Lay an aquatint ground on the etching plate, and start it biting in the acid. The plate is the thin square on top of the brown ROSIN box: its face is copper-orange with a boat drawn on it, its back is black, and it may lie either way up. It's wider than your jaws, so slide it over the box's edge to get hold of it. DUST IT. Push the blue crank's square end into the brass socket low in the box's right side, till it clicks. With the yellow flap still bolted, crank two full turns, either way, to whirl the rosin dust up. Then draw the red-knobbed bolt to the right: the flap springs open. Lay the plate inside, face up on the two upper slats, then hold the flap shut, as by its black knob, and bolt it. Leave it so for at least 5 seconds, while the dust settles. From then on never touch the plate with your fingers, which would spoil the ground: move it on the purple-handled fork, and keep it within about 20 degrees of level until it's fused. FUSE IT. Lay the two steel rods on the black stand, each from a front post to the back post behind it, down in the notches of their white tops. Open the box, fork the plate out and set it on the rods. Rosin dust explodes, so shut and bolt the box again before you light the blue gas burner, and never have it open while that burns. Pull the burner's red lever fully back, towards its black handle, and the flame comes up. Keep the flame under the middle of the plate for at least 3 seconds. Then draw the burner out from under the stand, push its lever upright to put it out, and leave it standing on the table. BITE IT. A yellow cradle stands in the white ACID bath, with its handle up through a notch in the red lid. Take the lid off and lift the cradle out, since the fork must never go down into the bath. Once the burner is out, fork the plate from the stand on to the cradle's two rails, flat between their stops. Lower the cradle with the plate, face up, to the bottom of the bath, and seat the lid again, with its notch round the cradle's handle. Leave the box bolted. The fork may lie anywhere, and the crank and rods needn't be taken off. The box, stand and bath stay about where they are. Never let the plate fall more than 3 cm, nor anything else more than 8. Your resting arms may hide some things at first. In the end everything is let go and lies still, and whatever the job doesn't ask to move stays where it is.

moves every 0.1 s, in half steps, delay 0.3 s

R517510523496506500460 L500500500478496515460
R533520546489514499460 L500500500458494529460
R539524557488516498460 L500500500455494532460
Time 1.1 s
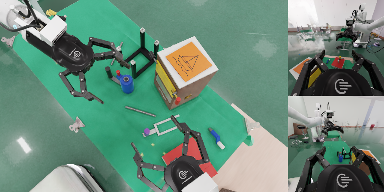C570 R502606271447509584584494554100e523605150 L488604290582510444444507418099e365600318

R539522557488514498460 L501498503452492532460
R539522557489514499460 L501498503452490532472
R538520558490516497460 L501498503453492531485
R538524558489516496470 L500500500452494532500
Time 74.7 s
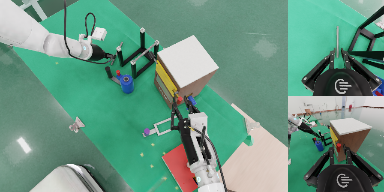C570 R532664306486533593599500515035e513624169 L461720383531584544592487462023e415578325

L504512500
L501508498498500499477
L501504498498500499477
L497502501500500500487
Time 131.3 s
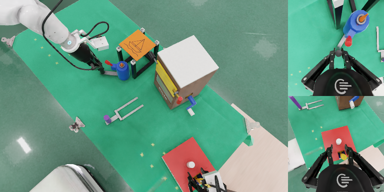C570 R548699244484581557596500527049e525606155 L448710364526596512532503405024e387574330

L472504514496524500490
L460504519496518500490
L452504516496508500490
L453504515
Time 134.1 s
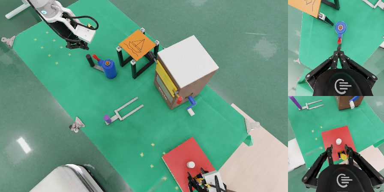C570 R548699244484581557596500527049e525606155 L438683371518598510459516410000e384563330

L502500492
L498502496
L493504496
L493504496
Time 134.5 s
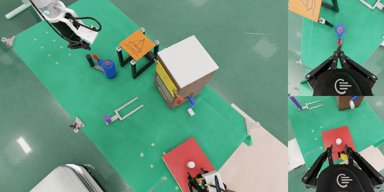C570 R548699244484581557596500527049e525606155 L441682370517598510456516412000e385562330

L495504497
L495504497
L496504495
L496502495
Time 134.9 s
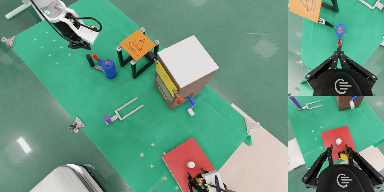C570 R548699244484581557596500527049e525606155 L440682370517598510456516412000e386562330

L498502496
hold
hold
hold
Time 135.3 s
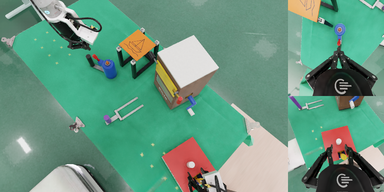C570 R548699244484581557596500527049e525606155 L440682369517598509456516411000e386563330

L490526510
L479552520
L480558519
L497550510
L511540501
L515534497
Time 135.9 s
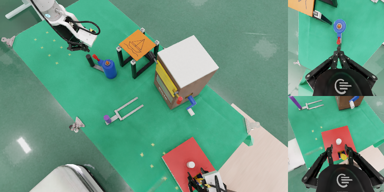C570 R548699244484581557596500527049e525606155 L436690372516598509456515411000e386567330

L522512494
L527494492
L530484492
L531484490
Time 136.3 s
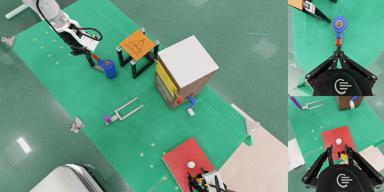C570 R548699244484581557596500527049e525606155 L438697371516598509457515411000e388570330

R497520514 L529488489
R494540527 L528490491
R488546533497500501489 L519494495
R490542529497500501489 L510496499
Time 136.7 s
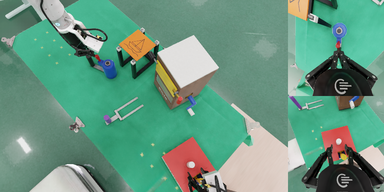C570 R549700244485581557596500526049e525606156 L443695369516598509457515411000e391570330

R492530526500498500492 L500482504
R494522519 L496468507
R498512512500500500461 L495456502500498496500
R499504506500500500461 L496450491498498495500
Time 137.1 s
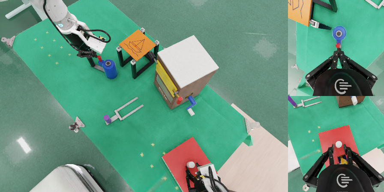C570 R547708249484582556596500527039e524610161 L445694368516598509456515411000e391568330

R499500502500500500473 L499460465494498485540
R499500502500500500476 L506474441490496476540
R499500502500500500476 L499486444489496478540
R499492502500500500476 L504498447489496478522
